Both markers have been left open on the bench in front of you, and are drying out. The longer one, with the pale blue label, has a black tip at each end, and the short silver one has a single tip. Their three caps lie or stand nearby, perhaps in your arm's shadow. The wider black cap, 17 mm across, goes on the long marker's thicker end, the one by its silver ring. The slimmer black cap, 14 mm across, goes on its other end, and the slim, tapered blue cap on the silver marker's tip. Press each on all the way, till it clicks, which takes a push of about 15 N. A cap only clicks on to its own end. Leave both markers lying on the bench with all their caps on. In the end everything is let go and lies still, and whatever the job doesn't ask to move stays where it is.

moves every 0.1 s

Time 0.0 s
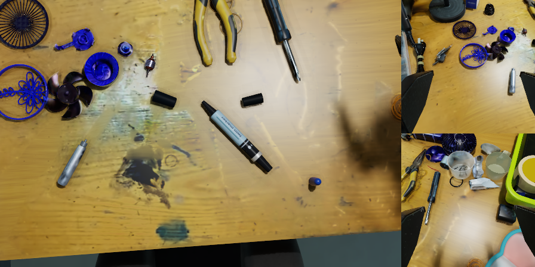C585 R566632292464562569589502545082e579621223 L433635251525559576596496471082e439633189

R498502498500500500460 L505502502500502500460
R496504496500499500460 L511504503499504500460
R494505495500499500470 L515505505499505501467
R494504495501499500489 L516506505499505501486
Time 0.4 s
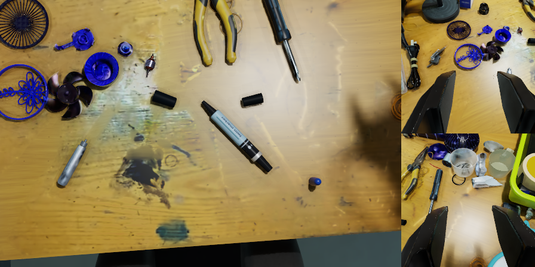C585 R565634290463562569589502546039e579622222 L436636252528560575595496468037e439633189

R494504495 L516506505499505501495e501498496
R495503495501499500500 L514506504499505500500e500497495
R494503495 L516505504499506500500
R493504494501498500500 L516504505500506501500
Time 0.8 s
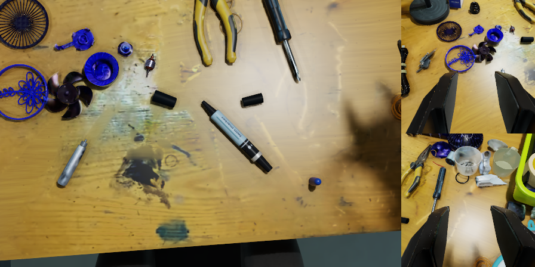C585 R563635289462562569589502546038e578624220 L441638253532560573593496462034e439633189

R492505493 L516505505500506501500
R492504493501498500500 L516506505499506501500
R492504494e500502492 L516506505499506501500
R492504493501498500500 L517506504499506501500
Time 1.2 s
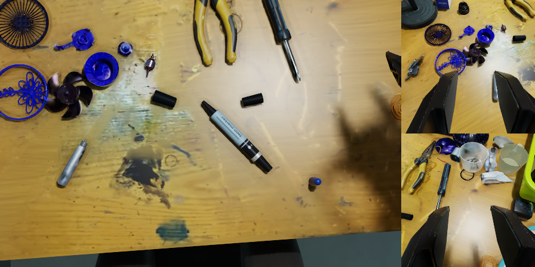C585 R561638286461562568588502548038e577626218 L447640255537561570590496456034e439634190

R491504493501497500500 L517505504499506501500
R492502495 L514504504499505501500e496495498
R493503495 L516504503499506501500
R492504494501498500500 L517504504500506501500
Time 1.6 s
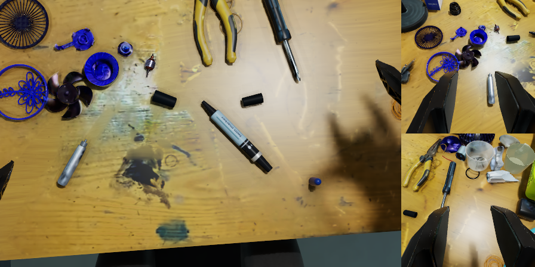C585 R558639284460562568587501550038e577627215 L451642257540562568588495452034e438633191

R492505492 L519504504500507502500
R492505492501497500500 L520504504500507502500
R492505493 L520504504500508501500
R491505493 L520504504500507501500
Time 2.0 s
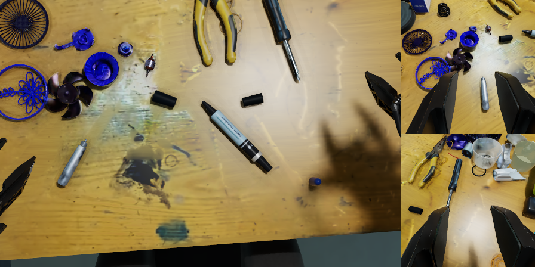C585 R555641281458561568586501551038e576628212 L457644258543563564585496447034e436631191

R491506492500498500500 L519505504500507501500
R493505493 L517503503500506501500
R493505494500498500500 L516503503501506501500
R492506494 L517503503500507502500
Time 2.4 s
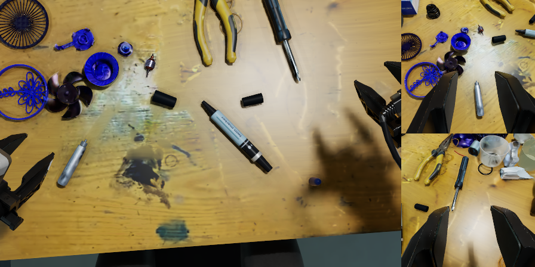C585 R553643279457561567585502553038e575629210 L462646260547564561582496443034e434630194

R492507492501498500500 L519504504501507502500
R492506492 L519504504500507502500
R492505493501497500500 L520505503500507501500
R492505493e500498490 L519504504500507501500
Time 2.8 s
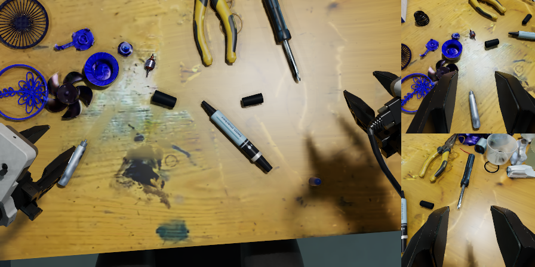C585 R551645277456560566584501554038e573630207 L467647262550564559578497437034e433630198

R492507492 L518506502499507501500e494495511
R491505493500497501500 L515504501499506501500e493492508
R490504494501497501500 L515504502500506500500
R490505493 L515504504500505500500
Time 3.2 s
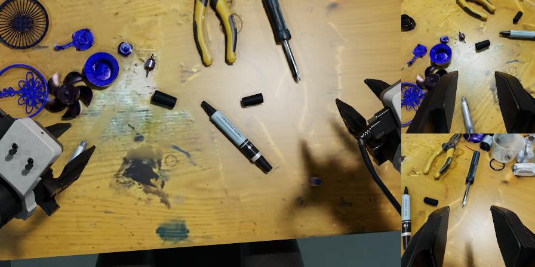C585 R548646275454560566583502556038e573630204 L473649262554565554573497432034e431629202

R490506492500498500500 L516505505500505501500
R491507492 L515506505499505501500
R491507491500498500500 L515507503498506501500e497497515
R491506491501497500500e500496489 L515507503499506501500e497497515
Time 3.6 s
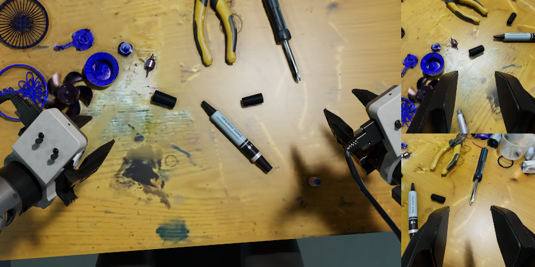C585 R546649272453560565582501557038e572630201 L478651264556566550568498427034e431630207

R491506492e501495490 L516506504499506500500
R491504494 L514504504500504500500
R489504494500497501500 L513504504500504501500
R490505492500497501500 L513506503499504501500
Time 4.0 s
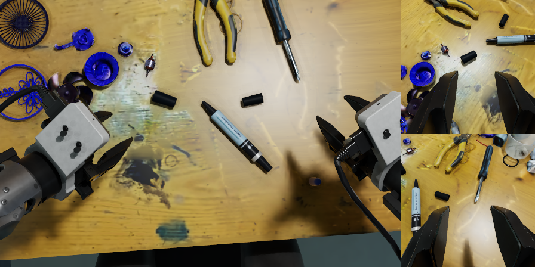C585 R544650270452560564581500559038e572629198 L484652265559566546564497423034e431630213

R490507491 L514506504499505501500e501499516
R490507492 L514506505500505501500e501499516
R490506492500498501500 L515505505500505501500
R490506491e501495492 L516505505500505500500
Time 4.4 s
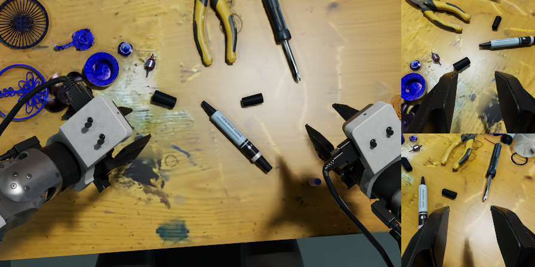C585 R541653268451560564580500560038e571629196 L489654266562567542559496419034e433631218

R490507491500497501500e501494492 L515506506500505501500
R490505493501497501500 L511505505500504502500
R490505494 L511505505501504502500
R491507493500498501500 L512505505501504501500
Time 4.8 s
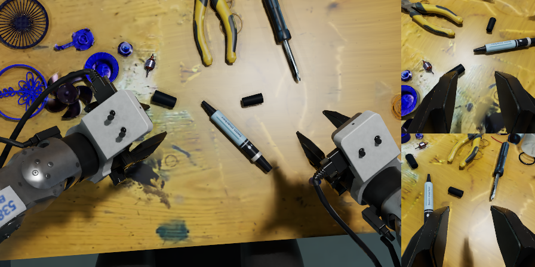C585 R538654266450559563578500562038e571627193 L494657267563568538554496416034e435632223

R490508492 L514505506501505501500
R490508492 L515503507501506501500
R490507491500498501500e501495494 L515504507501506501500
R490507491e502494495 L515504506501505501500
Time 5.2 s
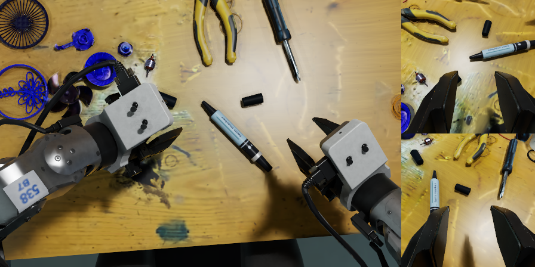C585 R536657264449559562577500564038e570627192 L499659269564569533549497413034e438633228

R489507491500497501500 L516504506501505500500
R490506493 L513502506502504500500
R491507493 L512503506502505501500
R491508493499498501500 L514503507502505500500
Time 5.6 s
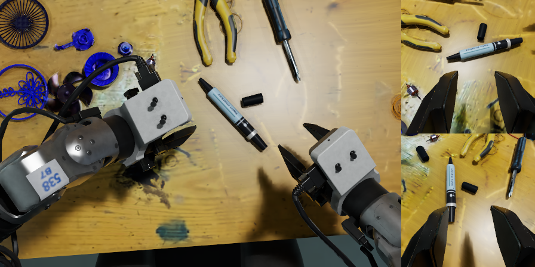C585 R533659262447558562576500565038e570626191 L504661270565570530544497410034e441634231

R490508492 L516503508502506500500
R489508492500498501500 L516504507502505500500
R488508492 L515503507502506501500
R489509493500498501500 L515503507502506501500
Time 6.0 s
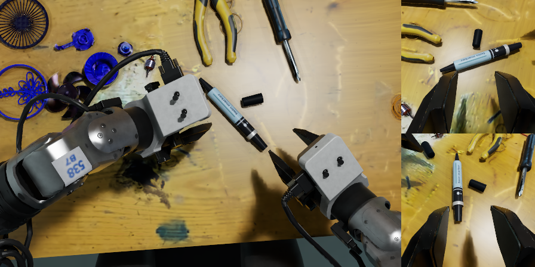C585 R531662261446558561575499567038e569627190 L509664271566571525538497408034e444634235

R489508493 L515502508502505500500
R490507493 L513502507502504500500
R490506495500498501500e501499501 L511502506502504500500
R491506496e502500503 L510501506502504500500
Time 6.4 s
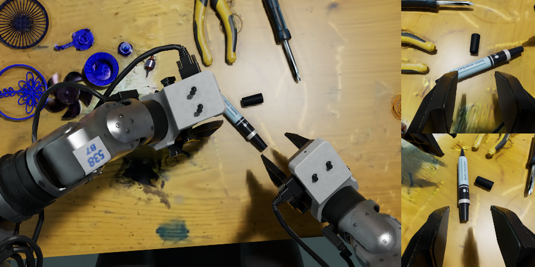C585 R529665260446559560574499568038e569627190 L513667272567571521534496406034e447634238

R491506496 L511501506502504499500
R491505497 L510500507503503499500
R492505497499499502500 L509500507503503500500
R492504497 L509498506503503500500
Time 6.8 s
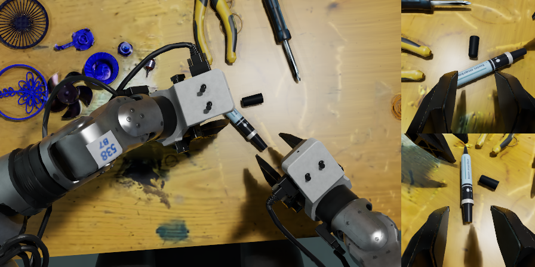C585 R528667260445559560573499568038e569628191 L515669273567572519531496405034e449634239

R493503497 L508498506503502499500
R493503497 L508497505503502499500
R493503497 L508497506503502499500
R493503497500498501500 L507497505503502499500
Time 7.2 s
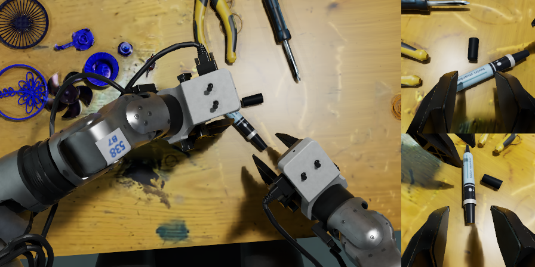C585 R527668260445559559573499568038e568629192 L517671273567572518530496405034e450635240

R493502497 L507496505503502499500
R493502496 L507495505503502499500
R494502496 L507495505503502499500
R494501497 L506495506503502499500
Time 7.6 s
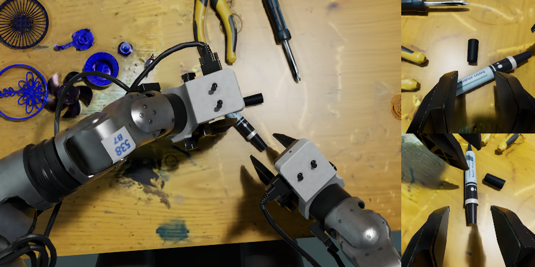C585 R526669260445559559572499569038e568629192 L518672273567572518529497404034e451635240

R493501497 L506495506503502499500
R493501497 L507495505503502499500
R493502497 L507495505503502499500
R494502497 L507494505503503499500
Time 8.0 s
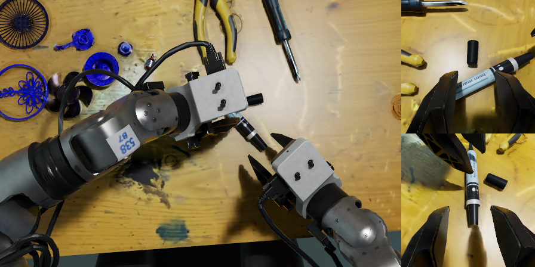C585 R525670260445559559572499569038e568630192 L519673274567573517528497404034e452635241

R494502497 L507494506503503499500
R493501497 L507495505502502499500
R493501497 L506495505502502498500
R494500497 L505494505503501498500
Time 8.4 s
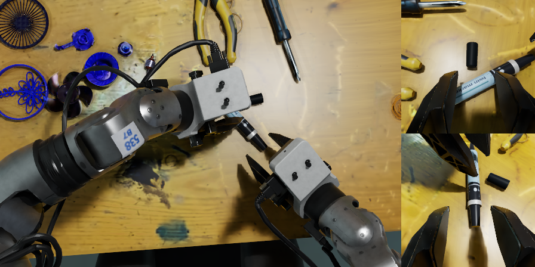C585 R525670260445559559572499569038e568630193 L520674274567573515526496404034e453635241

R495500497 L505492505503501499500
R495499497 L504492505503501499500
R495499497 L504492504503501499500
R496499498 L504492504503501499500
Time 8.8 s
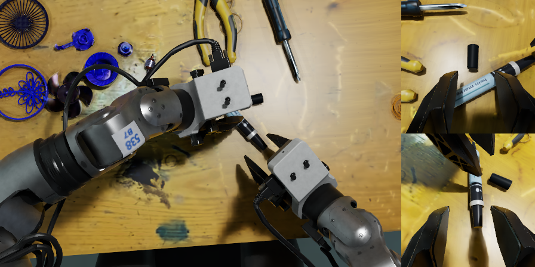C585 R524671260444558559572499569038e567630193 L520673274567572515526497403034e453635242

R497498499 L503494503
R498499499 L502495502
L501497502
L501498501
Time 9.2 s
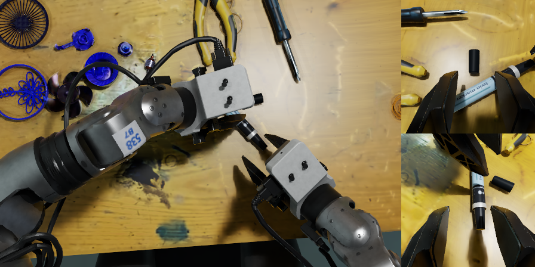C585 R523670260443558559572500570038e567630193 L521672275568572516525498403034e454634242

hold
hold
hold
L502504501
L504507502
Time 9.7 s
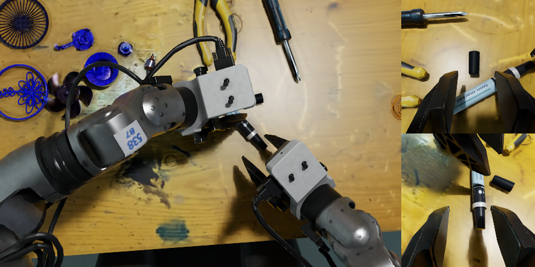C585 R523670260443558559572500570038e567630192 L521672275568571516525498403034e454634242

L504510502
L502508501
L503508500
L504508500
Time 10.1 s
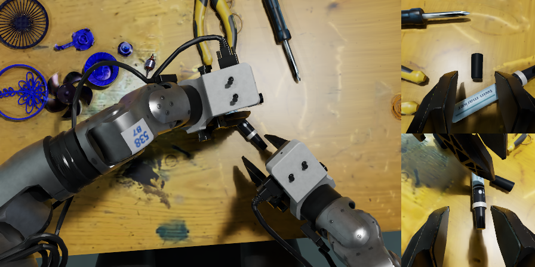C585 R523670260443558559572500570038e567630192 L523674276568571517525499403034e456635242

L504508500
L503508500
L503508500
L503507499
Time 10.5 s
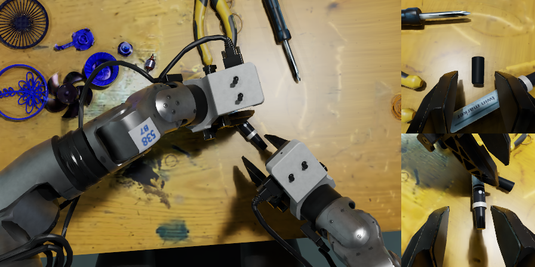C585 R523670260443558559572500570038e567630192 L524676277568571517526499403034e457636242

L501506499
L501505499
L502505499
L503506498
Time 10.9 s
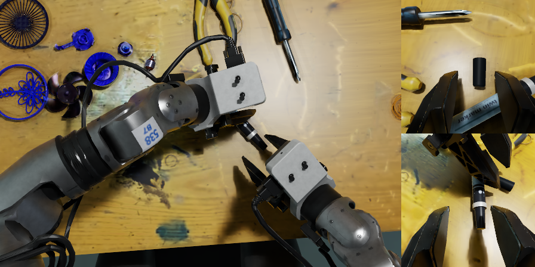C585 R523670260443558559572500570038e567630192 L525677277568571517526499403034e458636242

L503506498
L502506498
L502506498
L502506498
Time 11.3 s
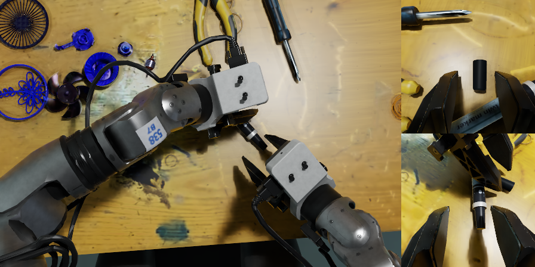C585 R523670260443558559572500570038e567630192 L526678277568571518526499403034e459636243

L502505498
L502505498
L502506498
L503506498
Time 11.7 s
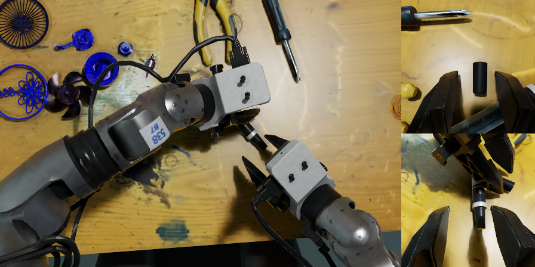C585 R523670260443558559572500570038e567630192 L527679277568571518526499403034e460637243

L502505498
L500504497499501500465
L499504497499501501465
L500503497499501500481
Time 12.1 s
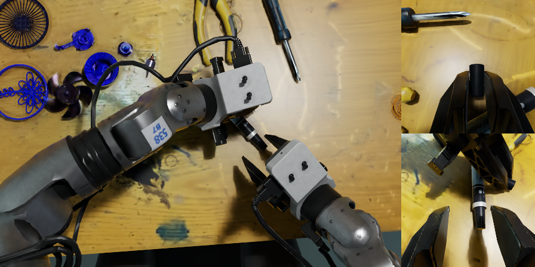C585 R523670260443558559572500570038e567630192 L527680277568571517525499403013e461637243

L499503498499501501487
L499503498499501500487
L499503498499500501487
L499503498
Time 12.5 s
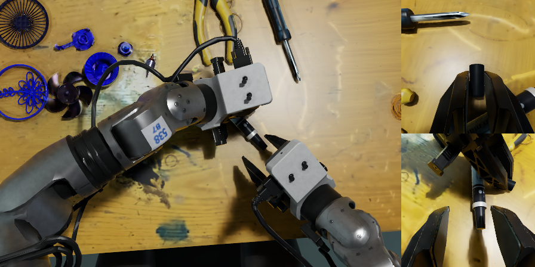C585 R523670260443558559572500570038e567630192 L527680277569571517525499403013e461637243

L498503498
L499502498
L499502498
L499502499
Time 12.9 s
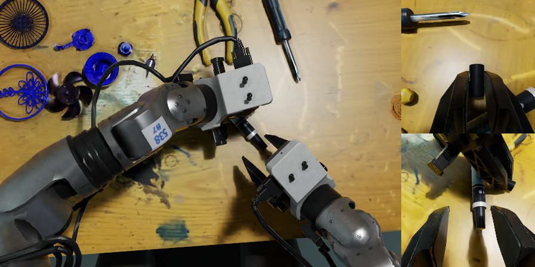C585 R523670260443558559572500570038e567630192 L527680277569571517525499403013e461637243

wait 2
L498495499499501500490
L497489499498501499490
L497483499498502499490
L498479502499502498490
